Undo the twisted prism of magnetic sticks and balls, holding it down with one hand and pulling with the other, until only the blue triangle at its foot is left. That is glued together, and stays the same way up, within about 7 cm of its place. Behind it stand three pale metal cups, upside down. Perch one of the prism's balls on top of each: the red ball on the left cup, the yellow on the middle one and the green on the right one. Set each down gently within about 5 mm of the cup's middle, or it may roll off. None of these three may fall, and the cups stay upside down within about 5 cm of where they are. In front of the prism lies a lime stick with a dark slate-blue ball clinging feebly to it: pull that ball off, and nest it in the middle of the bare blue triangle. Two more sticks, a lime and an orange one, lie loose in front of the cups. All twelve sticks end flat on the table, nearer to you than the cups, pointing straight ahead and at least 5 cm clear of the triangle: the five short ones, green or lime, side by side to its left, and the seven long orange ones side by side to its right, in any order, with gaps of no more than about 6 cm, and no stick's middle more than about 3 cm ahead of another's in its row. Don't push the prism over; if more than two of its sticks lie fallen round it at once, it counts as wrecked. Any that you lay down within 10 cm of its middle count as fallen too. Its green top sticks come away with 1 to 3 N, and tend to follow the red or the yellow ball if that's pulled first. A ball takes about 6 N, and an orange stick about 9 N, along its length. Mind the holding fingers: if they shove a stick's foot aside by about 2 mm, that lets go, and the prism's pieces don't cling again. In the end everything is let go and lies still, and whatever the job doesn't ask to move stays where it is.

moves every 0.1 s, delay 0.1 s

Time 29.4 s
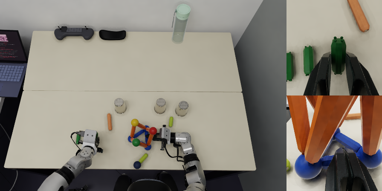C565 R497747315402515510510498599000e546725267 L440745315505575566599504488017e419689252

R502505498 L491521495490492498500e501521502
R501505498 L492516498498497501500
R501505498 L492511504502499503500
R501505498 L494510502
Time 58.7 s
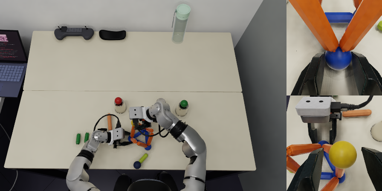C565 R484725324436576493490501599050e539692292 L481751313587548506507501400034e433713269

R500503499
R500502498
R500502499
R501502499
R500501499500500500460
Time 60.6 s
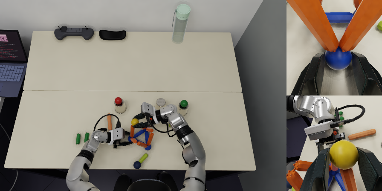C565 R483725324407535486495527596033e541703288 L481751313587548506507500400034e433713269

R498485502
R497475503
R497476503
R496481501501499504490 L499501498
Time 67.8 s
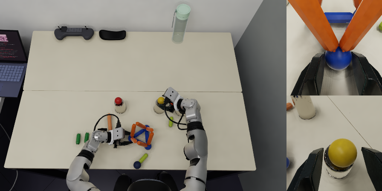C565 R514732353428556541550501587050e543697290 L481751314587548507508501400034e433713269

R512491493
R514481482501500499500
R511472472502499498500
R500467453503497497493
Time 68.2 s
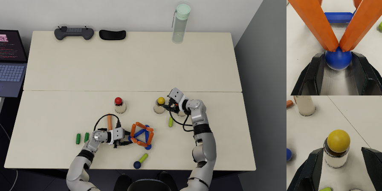C565 R520728350430558543551498586050e552697285 L481751314587548507508501400034e433713269

R485467440503496497493
R475476430503496496489
R469484428504496496492
R467499429504496495493
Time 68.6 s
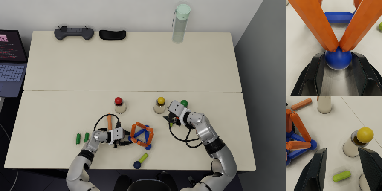C565 R517719331433560543548491587039e565697274 L481751314587548507508501400034e433713269

R468509431504497495500
R468521438504498494500e485537497
R468529443503498494500e475542501
R476530461503499493500
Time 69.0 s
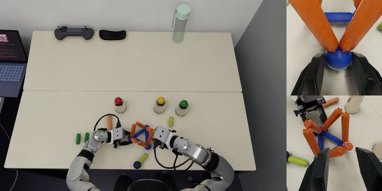C565 R503722309434561544544484588034e564705271 L481751314587548507508501400034e433713269

R482529475502499493500
R491521488500500495500
R497513493499500497500e500502499
R502507497e504497498
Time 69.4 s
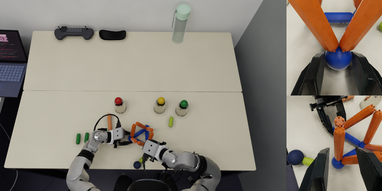C565 R496729301437563545541478588034e557714272 L481751314587548507508501400034e433713269

R501504497
R499503496
R500503497
R501503498
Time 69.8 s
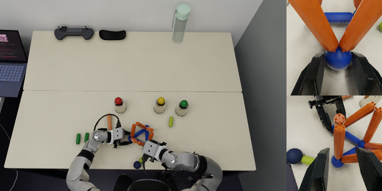C565 R496730301438564546541477588034e558713272 L481751314587548507508501400034e433713269

R501502499
hold
hold
hold
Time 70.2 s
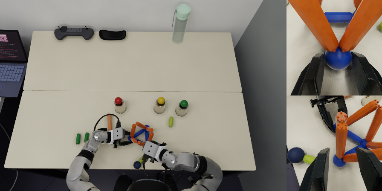C565 R496730301438565545541478589034e558713272 L481751314587548507508501400034e433713269

hold
R493508505
R485515511501500501500
R483518514
R486516514e495499506
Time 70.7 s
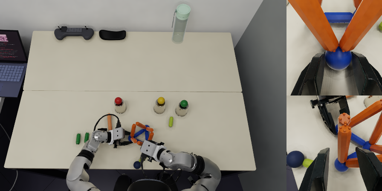C565 R494732301437564544541479589034e557714272 L481751314587548507508501400034e433713269

R491509509e497496506
R495504505
R498501503501500500494
R499498503501500500494
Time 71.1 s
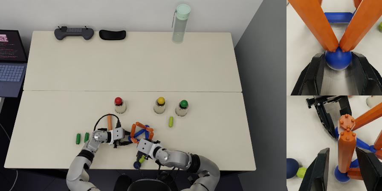C565 R491737304437564544541479589033e555714273 L481751314587548507508501400034e433713269

R499498503
R500498502
R500498502
hold
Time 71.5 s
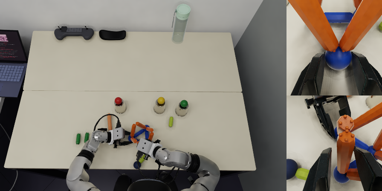C565 R491737305437564544541479589029e555714274 L481751314587548507508501400034e433713269

R500499501501500500472
R500500501501500500472
R500500500500500500484
R500500500500500500484
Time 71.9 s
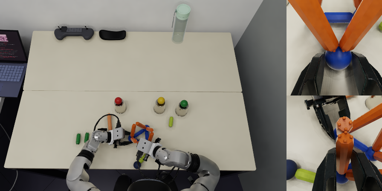C565 R491737305437564544541479589017e556713274 L481751314587548507508501400034e433713269

R500500500500500500484
R501500496508496502490
R503500492516492505490
R504501488526488507490
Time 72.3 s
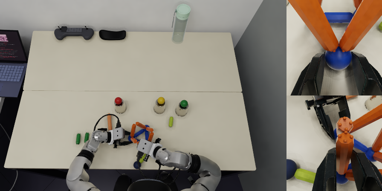C565 R491736304435561546539475589017e558713272 L481751314587548507508501400034e433713269

R505502485530485508490
R505503484533483509490
R505504483533483509490
R506506483533484509490
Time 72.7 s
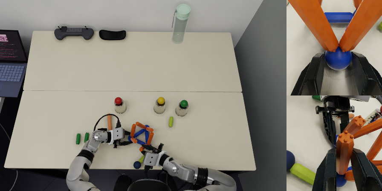C565 R492736301423539551531453583017e567710261 L481751314587548507508501400034e433713269

R507508484531484508490
R507508487523488505490
R505507488515491503490
R503503489506496502490
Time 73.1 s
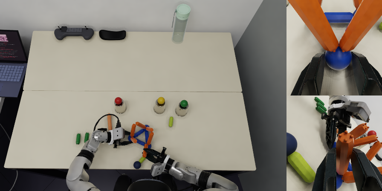C565 R494737297412511546524426563017e568710257 L481751314587548507508501400034e433713269

R501500489
R500498489
R499496488
R500497491
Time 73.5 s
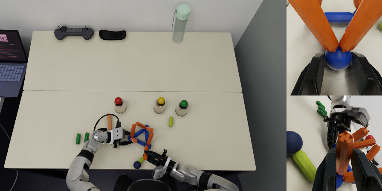C565 R494737294411508545523423560017e569710256 L481751314587548507508501400034e433713269

R500499494
R499501496
R499501496
R499501496
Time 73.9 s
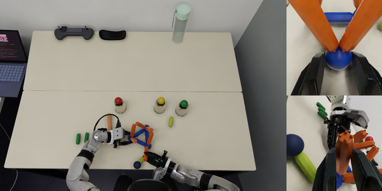C565 R494736293411508545523423559017e569710255 L481751314587548507508501400034e433713269

R499501496
R500501497
hold
hold
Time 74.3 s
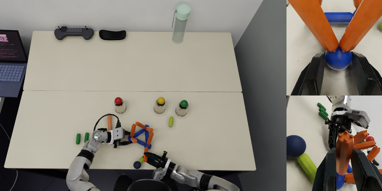C565 R494736292411508544523424560017e569710255 L481751314587548507508501400034e433713269

hold
hold
R516497502491510501508
R532494503482520503500
R550492511476528504500
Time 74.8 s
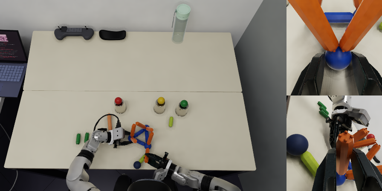C565 R498737292413511549526427563017e571707253 L481751314587548507508501400034e433713269

R557490518476530506500
R564493524476530506500
R567493526476530508500
R570495528476531508500
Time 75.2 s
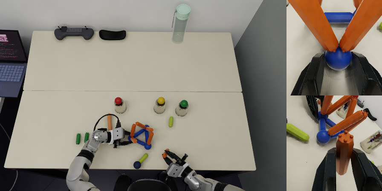C565 R519735296434526570552448568017e576693247 L481751314587548507508501400034e433713269

R574498529476531507500
R575500530476532507500
R577502531476532506500
R577503531476532506500
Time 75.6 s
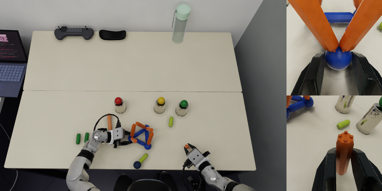C565 R543735303458545579577473557017e575679246 L481751314587548507508501400034e433713269

R578504531476532505500
R575506528476533504500
R573506526476533503500
R561511519476533504500
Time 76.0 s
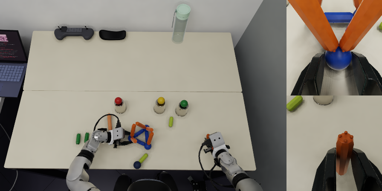C565 R567738312482566573595491531017e574675248 L481751314587548507508501400034e433713269

R552513514475533504500
R534514506483522502500
R521514500492512501500
R513512499499505499500
